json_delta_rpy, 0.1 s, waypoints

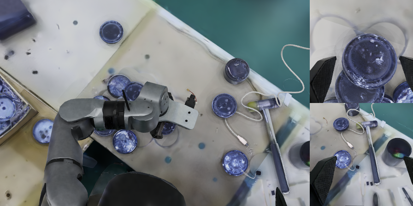R 165 -281 189, 76 31 -57, 36 -93 -3, 82. L 245 21 30, -8 -20 -98, -100 3 8, 77. Camera 91 1 973, 20 6 -98, 30 -95 0

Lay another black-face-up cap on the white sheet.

{"left": {"position": {"x": -0.4, "y": -0.4, "z": -2.7}, "rotation": {"roll": 0.1, "pitch": 0.1, "yaw": -0.4}, "grip": 0.49}}
